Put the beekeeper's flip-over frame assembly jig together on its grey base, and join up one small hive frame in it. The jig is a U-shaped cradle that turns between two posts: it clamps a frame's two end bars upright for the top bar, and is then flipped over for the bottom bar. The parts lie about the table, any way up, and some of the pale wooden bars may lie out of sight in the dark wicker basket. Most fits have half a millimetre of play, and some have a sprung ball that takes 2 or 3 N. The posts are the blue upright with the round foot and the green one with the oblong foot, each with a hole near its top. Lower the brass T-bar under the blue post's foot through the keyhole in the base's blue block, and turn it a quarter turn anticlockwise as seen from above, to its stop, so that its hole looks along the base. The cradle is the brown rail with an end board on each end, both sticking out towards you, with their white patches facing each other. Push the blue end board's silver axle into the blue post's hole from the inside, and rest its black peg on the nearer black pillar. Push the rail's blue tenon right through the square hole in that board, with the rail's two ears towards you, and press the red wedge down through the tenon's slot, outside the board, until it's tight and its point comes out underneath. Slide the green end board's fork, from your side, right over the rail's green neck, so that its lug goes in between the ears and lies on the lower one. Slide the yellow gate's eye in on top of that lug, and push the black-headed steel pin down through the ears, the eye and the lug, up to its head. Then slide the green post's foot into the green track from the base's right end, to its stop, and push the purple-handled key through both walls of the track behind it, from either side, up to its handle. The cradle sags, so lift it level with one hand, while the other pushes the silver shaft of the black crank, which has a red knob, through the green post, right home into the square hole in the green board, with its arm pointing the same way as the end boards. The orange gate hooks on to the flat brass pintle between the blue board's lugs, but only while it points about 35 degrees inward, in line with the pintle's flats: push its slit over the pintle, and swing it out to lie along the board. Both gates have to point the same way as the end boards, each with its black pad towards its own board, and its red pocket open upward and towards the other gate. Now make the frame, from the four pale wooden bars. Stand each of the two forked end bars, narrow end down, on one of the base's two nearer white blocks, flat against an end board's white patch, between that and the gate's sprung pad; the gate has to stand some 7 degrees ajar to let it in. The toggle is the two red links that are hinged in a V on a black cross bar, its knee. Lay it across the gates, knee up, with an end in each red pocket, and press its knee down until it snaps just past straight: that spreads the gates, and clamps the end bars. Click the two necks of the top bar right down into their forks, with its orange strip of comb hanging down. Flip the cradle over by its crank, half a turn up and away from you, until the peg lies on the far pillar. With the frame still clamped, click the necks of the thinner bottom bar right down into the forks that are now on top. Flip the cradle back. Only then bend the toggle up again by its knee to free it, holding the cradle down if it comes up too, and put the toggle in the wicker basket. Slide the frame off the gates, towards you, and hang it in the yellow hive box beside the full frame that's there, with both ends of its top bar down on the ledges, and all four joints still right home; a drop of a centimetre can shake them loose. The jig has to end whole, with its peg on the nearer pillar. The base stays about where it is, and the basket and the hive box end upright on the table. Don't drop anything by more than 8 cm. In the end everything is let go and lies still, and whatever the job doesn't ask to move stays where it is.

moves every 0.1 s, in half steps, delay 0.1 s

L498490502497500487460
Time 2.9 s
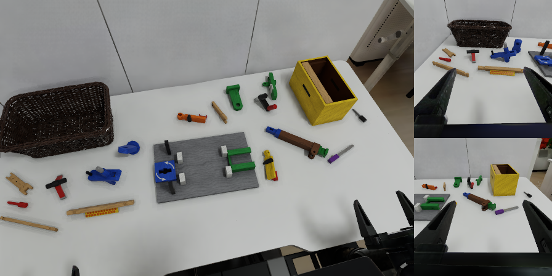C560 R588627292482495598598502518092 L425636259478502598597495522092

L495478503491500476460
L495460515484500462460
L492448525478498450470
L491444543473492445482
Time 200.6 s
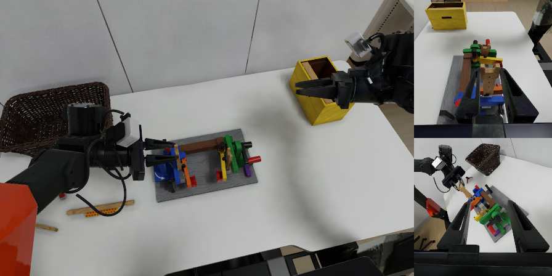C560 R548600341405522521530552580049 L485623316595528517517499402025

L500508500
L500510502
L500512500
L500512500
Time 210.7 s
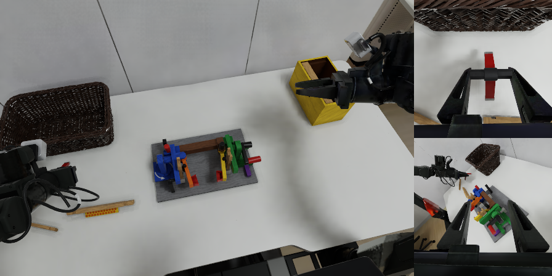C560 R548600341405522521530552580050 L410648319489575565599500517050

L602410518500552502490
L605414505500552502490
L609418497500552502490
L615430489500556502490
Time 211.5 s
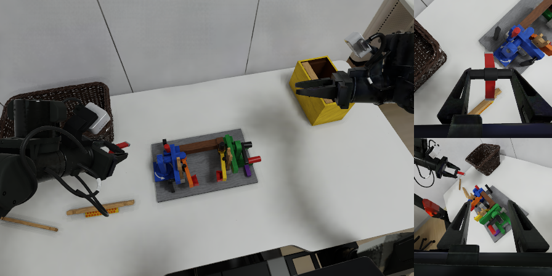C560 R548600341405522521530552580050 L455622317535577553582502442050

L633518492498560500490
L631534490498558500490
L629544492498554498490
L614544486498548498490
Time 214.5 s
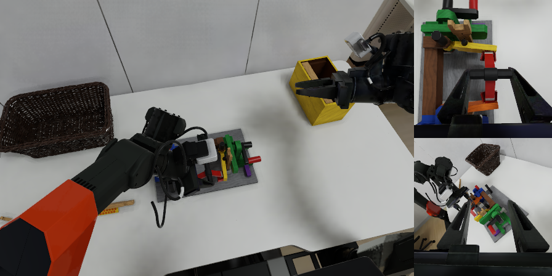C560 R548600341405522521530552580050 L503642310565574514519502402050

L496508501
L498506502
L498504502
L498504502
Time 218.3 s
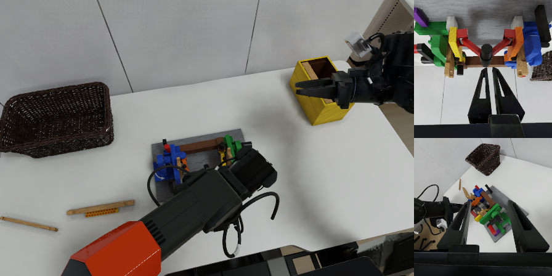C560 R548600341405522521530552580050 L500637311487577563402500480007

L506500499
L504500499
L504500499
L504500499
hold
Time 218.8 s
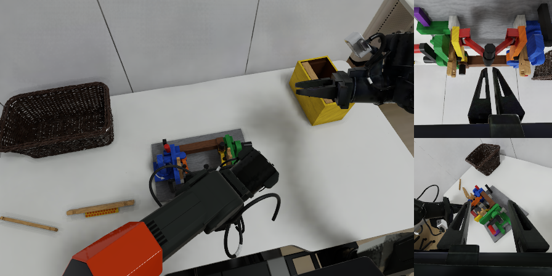C560 R548600341405522521530552580050 L501637311487576563402500480007

hold
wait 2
L500506500
L500512502
L498516500
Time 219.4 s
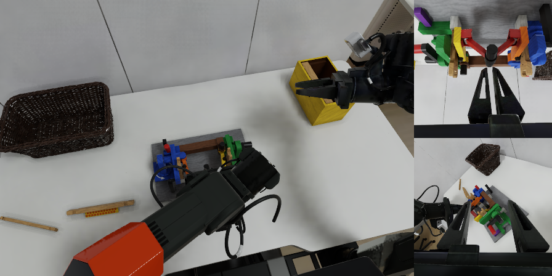C560 R548600341405522521530552580050 L501637311488576564402500481007

L498516500
L497512497
L497512497
L498514498
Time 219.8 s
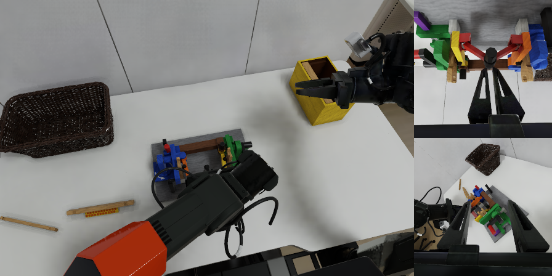C560 R548600341405522521530552580050 L501640312487575564402500480007

L498512498
L498516498
L497518497
L497518497
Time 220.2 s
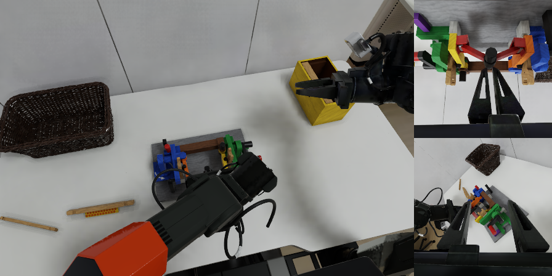C560 R548600341405522521530552580050 L501641312488575565402501481007

L497520497
L497526497
L497524497
L495526497
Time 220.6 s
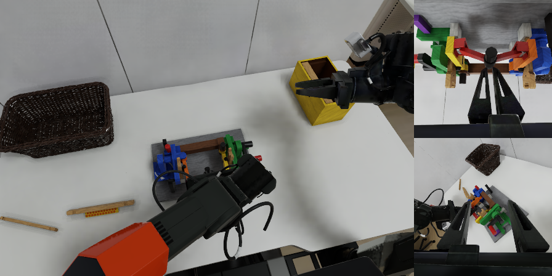C560 R548600341405522521530552580050 L501642312488575566402502481007

L495526497
L495524497
L495520495495498503500
L495518495495498505500
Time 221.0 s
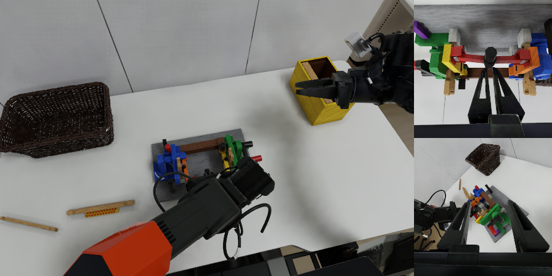C560 R548600341405522521530552580050 L501645312488575565402501481007

L497514495495500505500
L499510496
L498508498
L498508498
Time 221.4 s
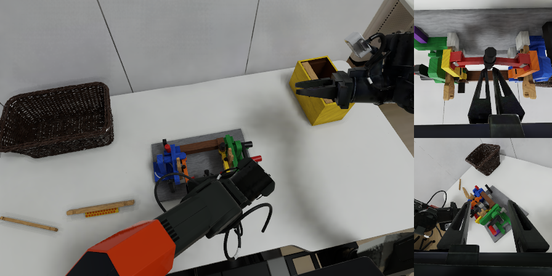C560 R548600341405522521530552580050 L501646312486575564402499480007

L499508496
L498508498
L498508498
L498506498
L498506498
L498506498
L498506498
L498506498
L498506498
L500478500500500500518
L502450502500500500518
L487428485505500497510
L474412470510498494500
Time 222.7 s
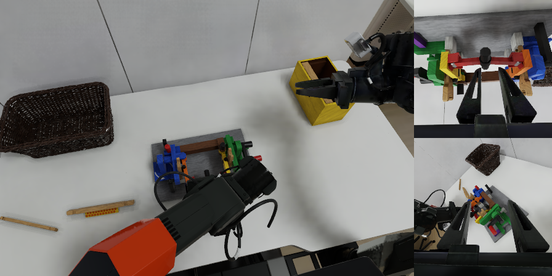C560 R548600341405522521530552580050 L500644310484578561402495481023

L450422468506494491500
L443440481505490487500
L415472506503474478500
L394492526500462471500
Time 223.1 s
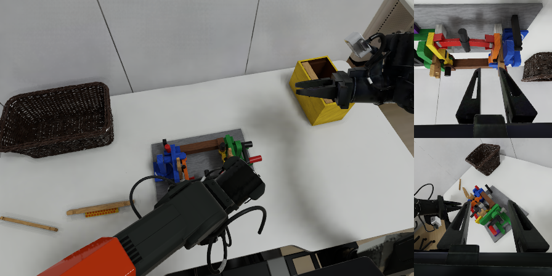C560 R548600341405522521530552580050 L491635304485579559403500476024

L378506534499456467500
L376510534500454465500
L372514523500450465500
L372516515502450464500
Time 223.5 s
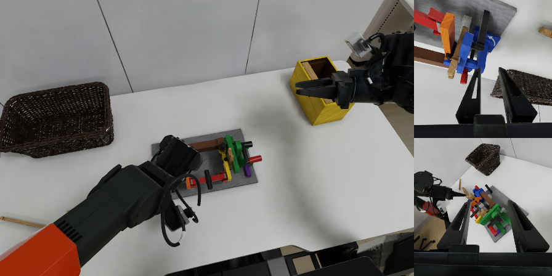C560 R548600341405522521530552580050 L470641309488586549416517449024

L372516503506450464500
L370516494508448465500
L376518479510446463500
L378522469513444462500
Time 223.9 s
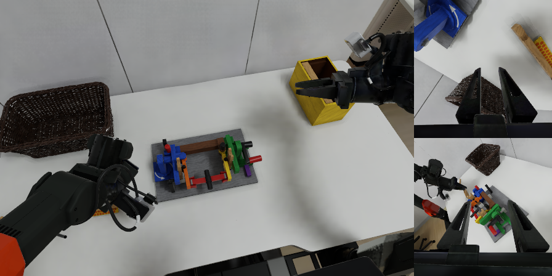C560 R548600341405522521530552580050 L447648308496590544444535425024

L387522457516446465500
L394522450518444467500
L413518448517450471500
L427514451518456475500
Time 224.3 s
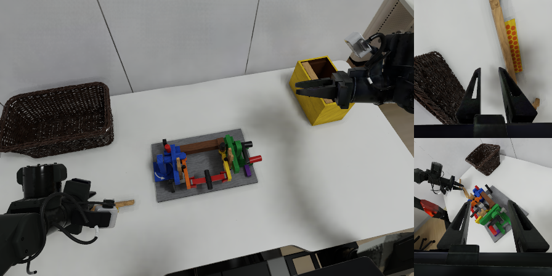C560 R548600341405522521530552580050 L428655299504587549485549414024

L445508459516464483500
L456504466515470489500
L472494486511484496500
L482490498508492502500
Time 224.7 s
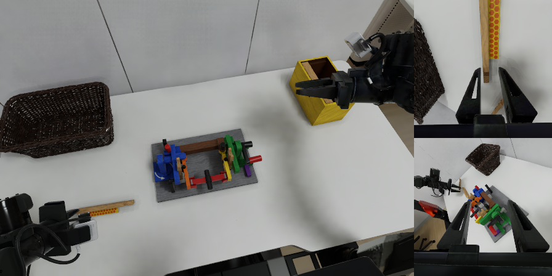C560 R548600341405522521530552580050 L420659290506583555511554417024

L489486506507496504500
L488486508507496506500
L489486506507496506500
L490486506507496506500
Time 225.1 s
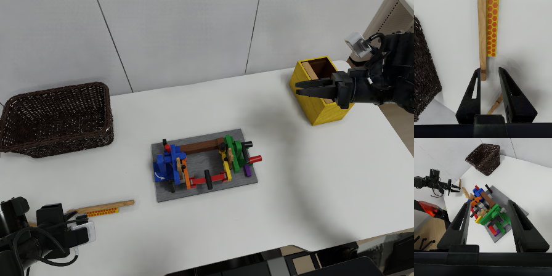C560 R548600341405522521530552580050 L420659290506583556513555417024

L493488505505498505500
L495494503
L498496502
L498496502
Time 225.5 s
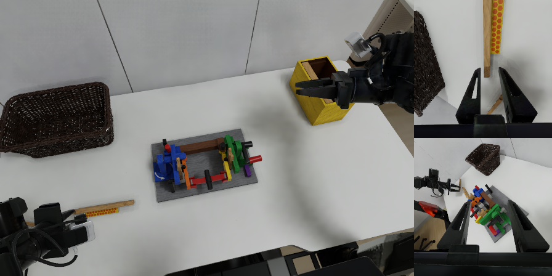C560 R548600341405522521530552580050 L419658290504582557513557419024

hold
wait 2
L502510511
L502518521498500502500
L505530522
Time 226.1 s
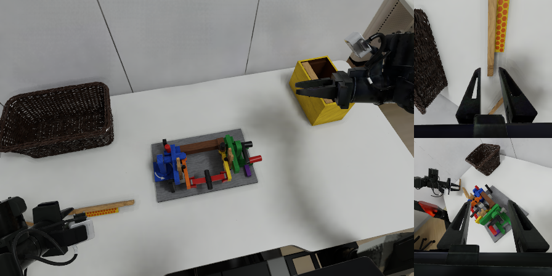C560 R548600341405522521530552580050 L418658292502581559512558420024

L508536518
L506530511
L507526508
L505516503498502500477
